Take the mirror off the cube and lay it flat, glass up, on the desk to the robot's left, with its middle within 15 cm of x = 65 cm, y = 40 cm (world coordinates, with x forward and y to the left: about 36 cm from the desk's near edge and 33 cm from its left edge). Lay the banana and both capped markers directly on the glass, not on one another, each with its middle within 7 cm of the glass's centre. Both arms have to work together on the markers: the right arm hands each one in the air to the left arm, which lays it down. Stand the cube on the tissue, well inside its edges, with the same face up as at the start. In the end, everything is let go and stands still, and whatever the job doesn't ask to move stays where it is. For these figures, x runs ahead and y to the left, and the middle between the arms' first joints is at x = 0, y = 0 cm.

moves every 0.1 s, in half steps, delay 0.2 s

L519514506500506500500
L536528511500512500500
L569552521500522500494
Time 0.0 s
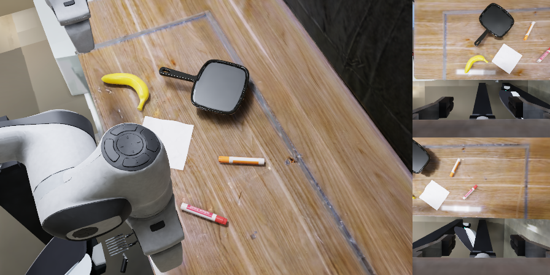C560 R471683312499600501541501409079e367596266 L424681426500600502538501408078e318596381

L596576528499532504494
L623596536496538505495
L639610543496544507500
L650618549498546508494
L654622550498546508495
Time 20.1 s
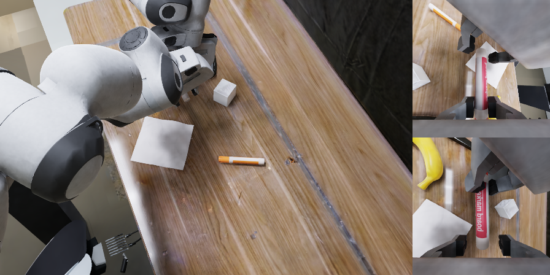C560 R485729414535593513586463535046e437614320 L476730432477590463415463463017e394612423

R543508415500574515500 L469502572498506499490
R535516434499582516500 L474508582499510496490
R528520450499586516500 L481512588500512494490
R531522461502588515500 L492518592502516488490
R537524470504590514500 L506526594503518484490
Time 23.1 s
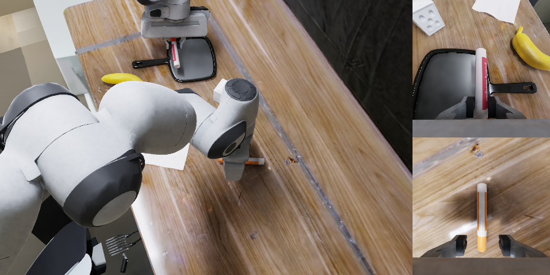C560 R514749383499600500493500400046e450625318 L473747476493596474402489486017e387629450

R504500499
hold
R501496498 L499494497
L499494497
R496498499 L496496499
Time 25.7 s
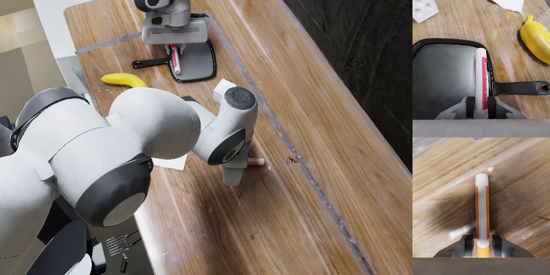C560 R514756383499600500493500400026e452629319 L473754477493596474402489486017e386636455

R506508500 L506510500
R504504501501500498474 L504506501500498500514
R501502503501500498474 L502502501500500500510
R499500502500500500483 L500498500500500500510
R497500501500500500483 L498496499
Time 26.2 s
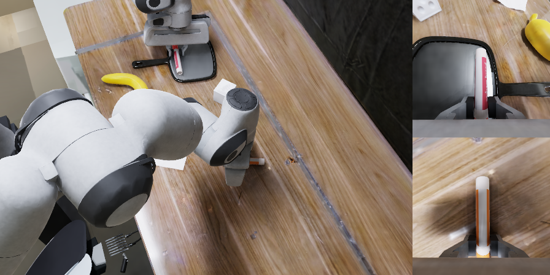C560 R515757383500600500493500400018e453630320 L474756477494596473402489485022e386638457

R497500501500500500483 L498496499
L496498499
L496498499
R498472499498494499490 L497484501
R498446499496490501490 L501470503
R492404504492472500490 L501448503
R484368505487454500490 L497430501501500504500
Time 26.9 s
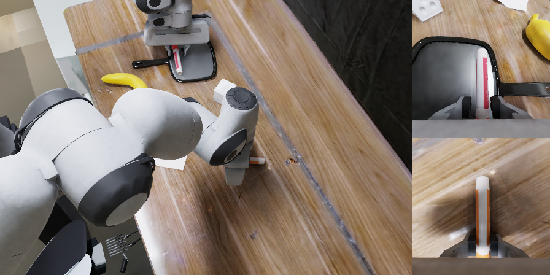C560 R515757384500600500493500400018e452630320 L474756477494596473402490485027e386637457

R468364515483432501490 L494408494500498508500
R451376524481418500490 L490394486498494512500e476440478
R440410532481410500490 L490390459497490516500e478434470
R433438534480408498490 L490394438497486518500
R431462533480406496490 L487414412496486520507
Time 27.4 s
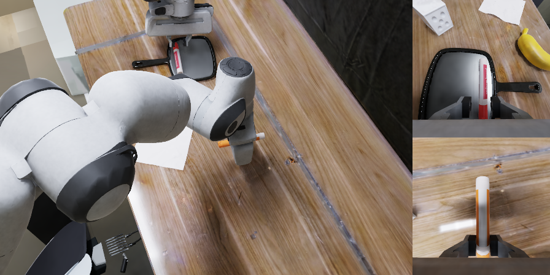C560 R512738390505600493530492405018e446622319 L477742477493596473402488482027e383632454

R432474531481406494490 L485430393493484521507
R432476529483406495490 L484442384493484523509
R435474528483406493490 L484448382495484524505
R436472530487404490490 L485452386495484524508
R436472530489404488490 L486452391495486522505
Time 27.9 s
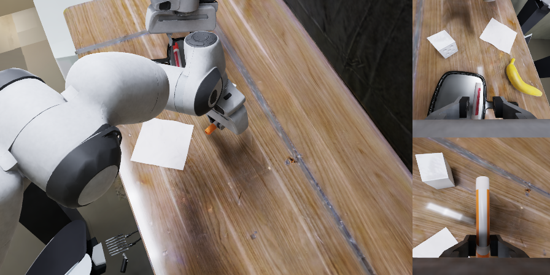C560 R503735399515598489572481434018e442620322 L478730463488594469405479475034e382625450

R435472532492404487490 L484456403496486520506
R434474532493404487490 L485460414497488518500
R437474528496408486490 L484466430497490516505
R439474527496410486490 L483472440498492514500
R446474519497422489490 L484476451498492512500
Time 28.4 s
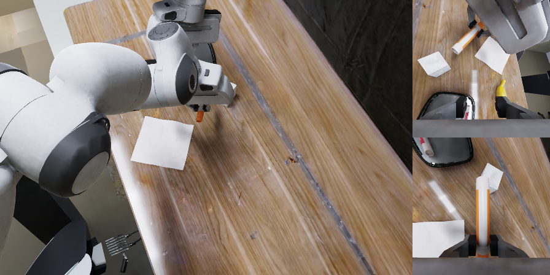C560 R493733410529596497595471485018e438618323 L479723446482592465410470468040e384620444

R455474511497434491490 L483480459496494511500
R466476502498450493490 L484482464497496510500
R474478496497462495490 L485482468497496510500e504476468
R477480493497470495490 L485482468497496510505e504476468
R480480492497474497490 L487484469500496508505
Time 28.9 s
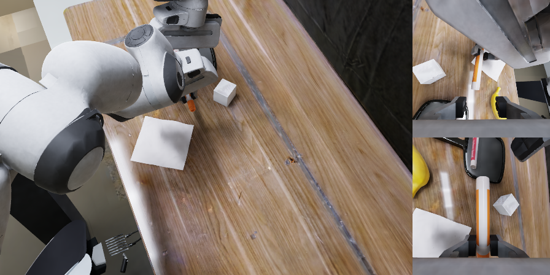C560 R485731417534593511590464525018e436617324 L479721439479591463413466465041e384618442

R483482486499482497490 L484486476500498508500
R486482483498488499490 L484488483500498506500
R489482482498492499490 L483490488500498506500
R491482481498494499490 L484492491500498506500
R491482481498494499490 L484494491500498506500
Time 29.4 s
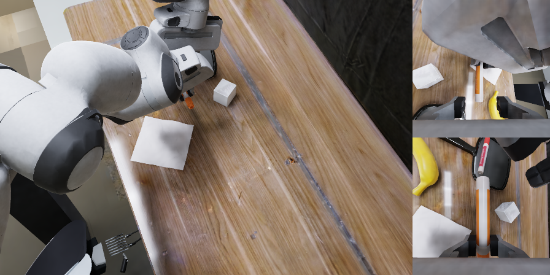C560 R484731418534593515587463533018e436616323 L479719436479590462414464465044e385617440

R493484481 L485494489500500506500
R496488486 L487494490
R499494491 L490494493
R499498496 L495494496
hold
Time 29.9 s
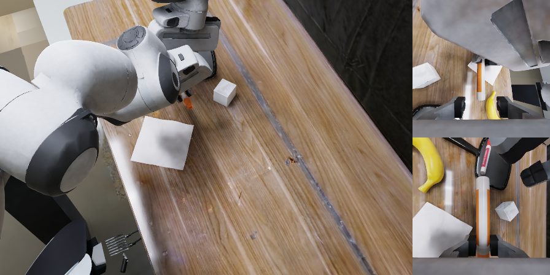C560 R483729416534593515585462536018e435614322 L478719435477589461415462464044e385615439

R501504503
R501504504 L499504502
R503504505 L502506501
R503504505 L502504501
R503504505 L504502499
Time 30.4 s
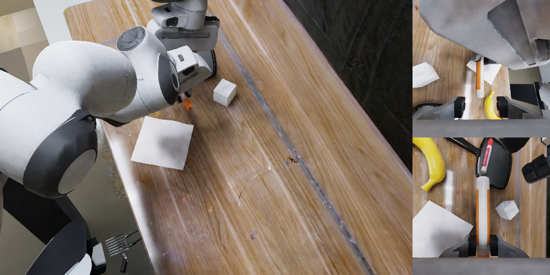C560 R482729415534593515585463536018e435614321 L477718435476589462415462464044e385614437

R503504505 L504502499
R503504505 L504502499
R503504505 L504502499
R503504505 L504502499
R503504505 L500518494
R503504505 L498534487
R503502505 L497544482500500500496
R503500505 L497548482
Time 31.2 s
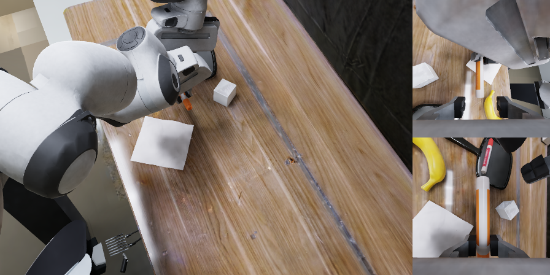C560 R482729415534593515585463536018e435614321 L476718435475589462415461465044e385614437

L500544485503498497495
L501538490505498497500
L502530494506498495500
L503526497508498496500
L504522499507498498500
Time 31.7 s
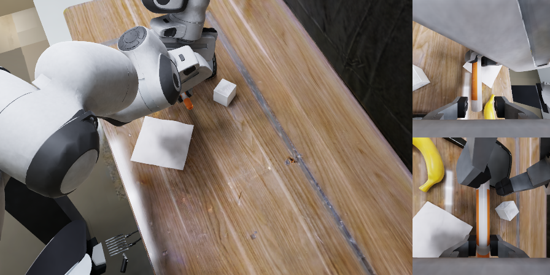C560 R483729416534593515586463536018e435614321 L475725431475588459415460466037e386616439

L504520501507500498500
L504520501507500498500
L504522501507500498500
L504520501508500496490
L506516502508500496490
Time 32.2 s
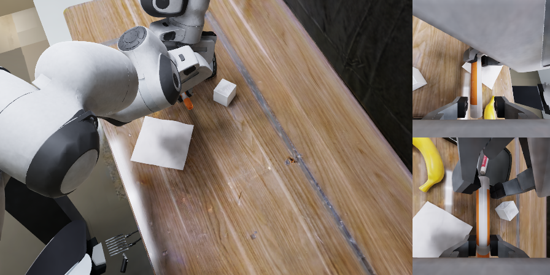C560 R483729416534593515586463536018e435614321 L475726430475588459415460466037e386617439

L505514504508500496495
R503500497 L501510498506500500507
R503500497 L502508501506500500500
R503500497 L504508501506500500500
R503500497 L503508503506500500500
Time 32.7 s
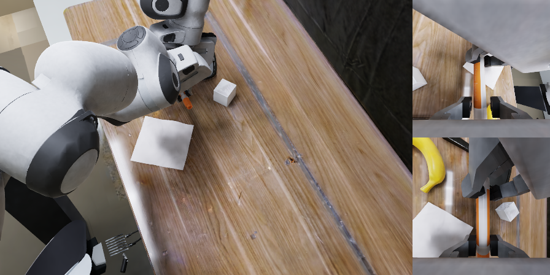C560 R482729416534593515585463536018e435614321 L475728430476588459415461466026e387617439

R503500497 L504506501504498499474
L502504501504498499474
L500504500502498501483
L497502501500500500483
L497502501500500500483
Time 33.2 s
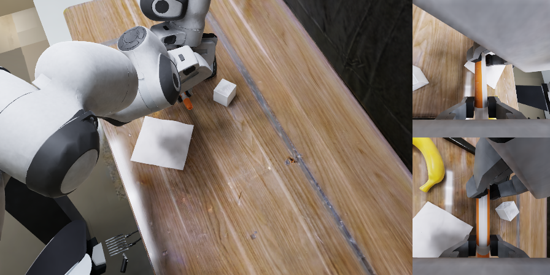C560 R483729416534593515585463536018e435614321 L475728431476589462415462465017e387617439

R500498500498500499529
R500498500500500500529
R500498500500500500527
R498500499498500499506
L502496501
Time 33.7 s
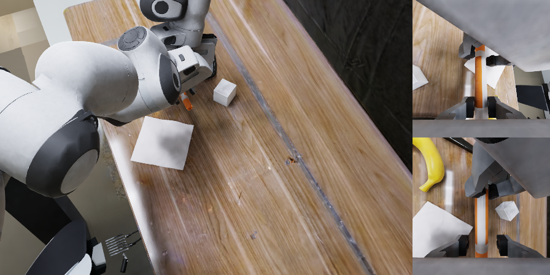C560 R483729416534593515585463536043e435614321 L475729431476589462415462464017e387617439

L504496501
L504496501
L502496501
L502496501
R509494478 L493496523
R519488453 L483496547
R546488452498520508506 L476502589501504496490
R569488454495538515506 L470506625502508492490
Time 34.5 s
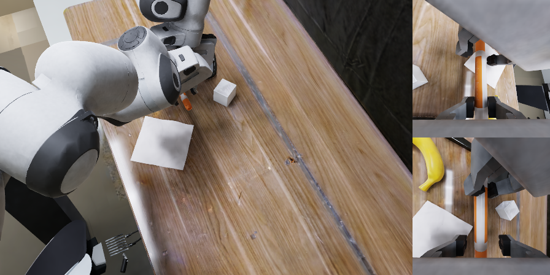C560 R484729415534593514586463536046e435614321 L475729432476589462415462464017e386618440

R576498498496560526513 L488518651505518483490
R575508548497570530509 L510528662508526473490
R570522593501578536513 L535540664508532467490
R569540620505582537509 L549550658506534462490
R571554627509584538513 L555556647503534463490
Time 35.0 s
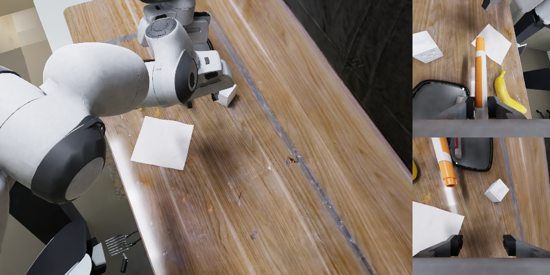C560 R495726412527596501596473509059e438617321 L472731456482593469409472468017e383620445

R576562626512582535508 L555560641503532463490
R570568612514572529509 L548560615501528471490
R566568598514562523505 L540560592499522475490
R555558574512544514505 L532554560499516483490
R538554552510528509500 L526546537499510489490
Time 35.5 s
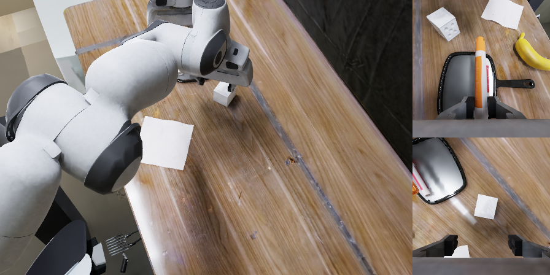C560 R505733429506600496592493462074e446639333 L479740481497597475401493485017e383631454

R525548535506516506500 L519540520500508494490e497558530
R518540524505510504500 L515534511499506496490e493552529
R514526517504508501500 L513522506
R513514512504506501500 L509512505
R512504510504506501500 L506504506
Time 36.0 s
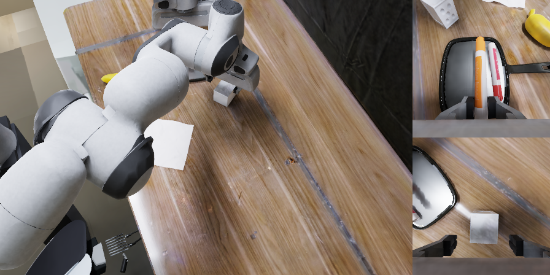C560 R509742435500600498587499450075e448656339 L481748487501597475400499492017e384640459

R512500508504506501500 L507498504
R510500507 L505496504
R508502507 L504498501
R507504504
R505504504
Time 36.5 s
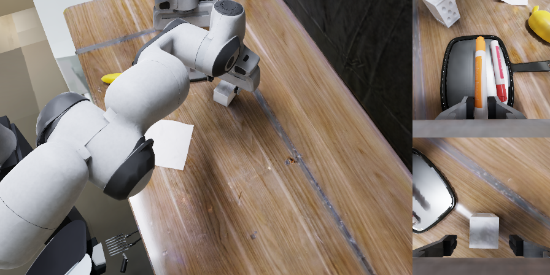C560 R510743436500600499586500449075e448658339 L482749488503597475400501491017e383643461

R504502501 L496500499
hold
hold
hold
hold
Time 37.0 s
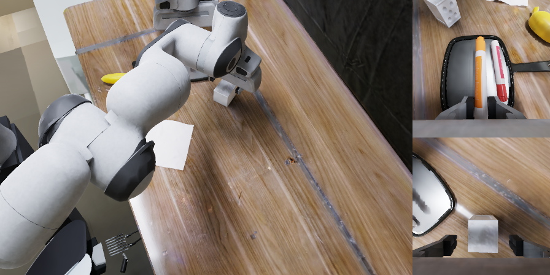C560 R511743437499600500585501448075e448660340 L482749488503597474400500491017e383644461

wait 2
R499514497 L501510498
R499528497 L501522498502502501490
R499536497 L501528496
R500540500 L501532496
R503532503503502499500 L504530499e498528512
R504526508 L506526502e496530511
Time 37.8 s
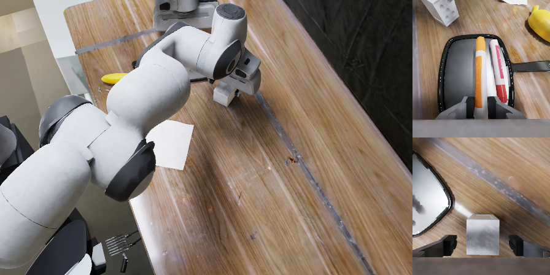C560 R510746436499600499585500448075e448661340 L482751487502596474400499492017e383645461

R506518508 L508520500503500499490
R505516510 L506516500
R505514510 L506514500
R505516510 L504512499e493522510
R506512508505502497484 L504508499e493520510
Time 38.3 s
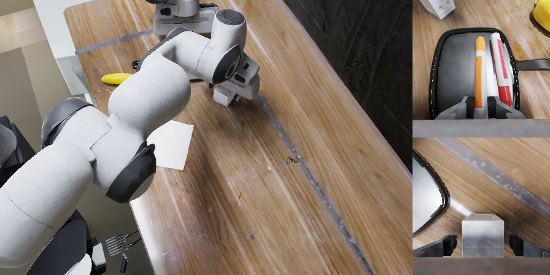C560 R510750436499600498585500447075e448664340 L482755487501597475400499492017e383648463

R506510508505502497484 L504506499
R506506508505500497491 L503506499
R506504508505500497509 L503506499
R505504510 L503506497
R506504508 L503504497
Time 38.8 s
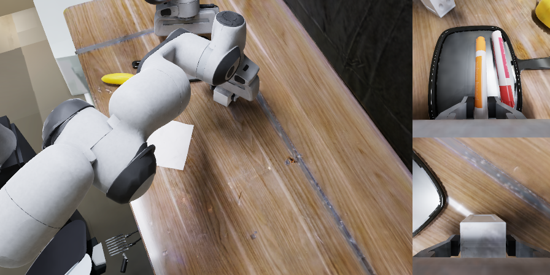C560 R510751436499600498584500446058e448665340 L482755487501597475400499492017e382650464

R504506508 L503504499
R503504505503500499460 L501504498500502500514
R501502503501500498460 L501504498500502500510
R502500501500500500460 L498504499500502500510
R500502500500500500460
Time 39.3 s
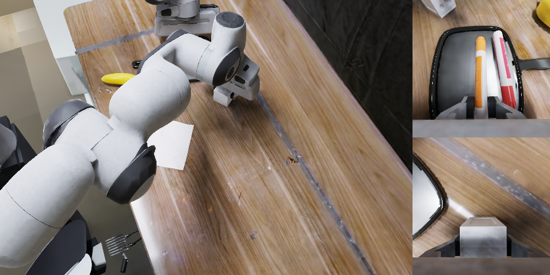C560 R511752437500600500584500446048e448665340 L483755487501597475400499492022e382651464

R500502500500500500460
L501496503
L501494503
R501478498 L503472503
R499456497 L505448504
R479428481 L497408497504488501500
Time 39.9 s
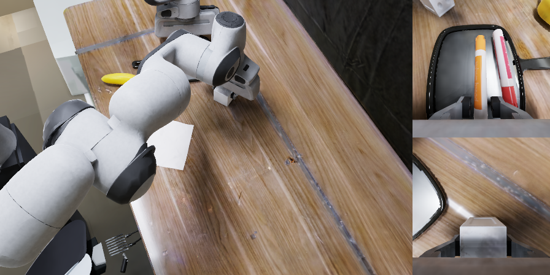C560 R511752437500600500584500446048e448665340 L483756487501597475400499492027e382651464

R457406462 L484374491508476502500
R416416426 L441384454513454506510
R384436388 L398406416518440510510
R357458359494500505490 L362448384519430512517
R333482331489498507490 L337480365519428512510
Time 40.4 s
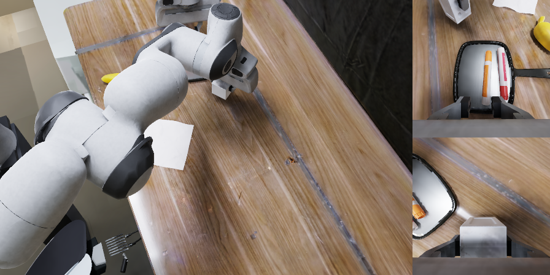C560 R508743437502600504584500446048e447654338 L484741486506598479402501480032e378642462

R310508311486496510490 L324498359519426514516
R294522300484496510490 L318504366521424515510
R301524304484496510490 L324504378522428517515
R317514313487496508490 L333502391522432515508
R358502349492498504490 L362508419521444513509
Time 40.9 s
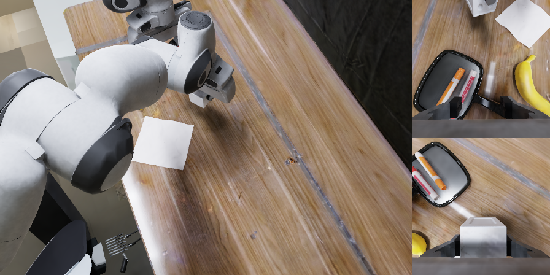C560 R486739419502600503584500446048e442627328 L462739461505599489422497438056e369617450

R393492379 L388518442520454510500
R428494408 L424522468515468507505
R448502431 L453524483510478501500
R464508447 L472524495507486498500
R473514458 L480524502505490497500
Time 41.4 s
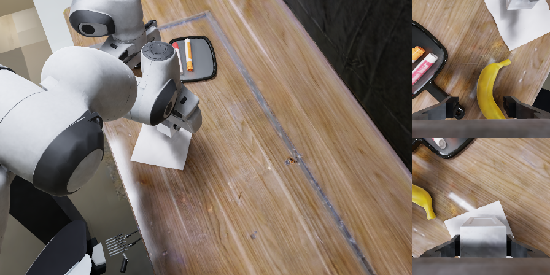C560 R469743403500600501584501446048e436616322 L445743448498600497439497421064e369607438

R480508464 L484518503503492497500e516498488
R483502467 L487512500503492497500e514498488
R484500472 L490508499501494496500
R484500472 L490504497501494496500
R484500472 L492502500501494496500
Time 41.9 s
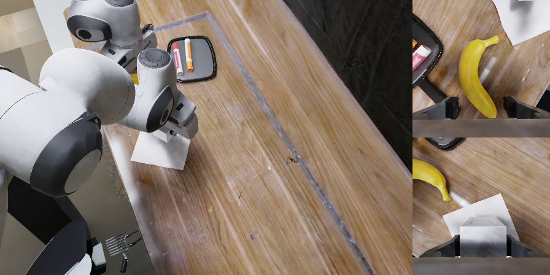C560 R468745402499600501584501445048e436615322 L444746449498600499440498420064e372607437

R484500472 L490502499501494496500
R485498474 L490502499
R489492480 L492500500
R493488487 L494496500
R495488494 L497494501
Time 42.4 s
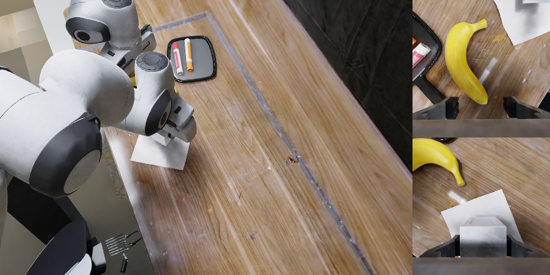C560 R467746399499600500584501446048e435615322 L443747449500600499442499418064e372607437

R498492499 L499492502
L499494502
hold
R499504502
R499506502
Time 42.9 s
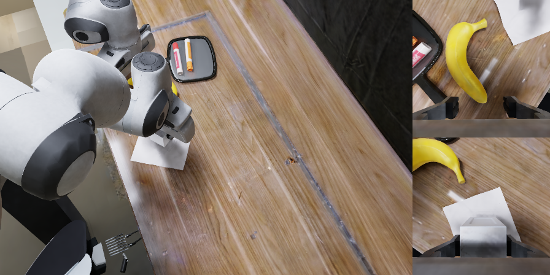C560 R466744398500600500585500447048e434613320 L443746449500600500442500418064e372607436

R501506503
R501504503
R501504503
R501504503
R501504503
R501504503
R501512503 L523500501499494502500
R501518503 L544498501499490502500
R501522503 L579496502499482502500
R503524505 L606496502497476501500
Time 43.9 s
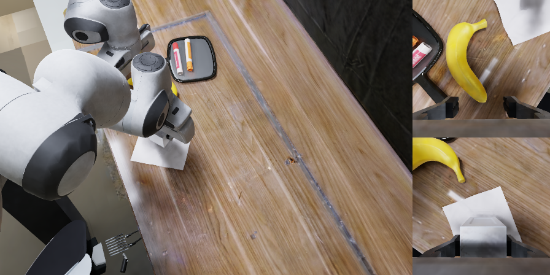C560 R466744398500600500585500447048e435613320 L443746449500600500443500418064e373607436

R506522508 L611512501495476503500
R508518509 L602528500493478502500
R510516509 L568548502492484504500
R512514510 L541562504492490504500
R512512510 L522562505492494504496
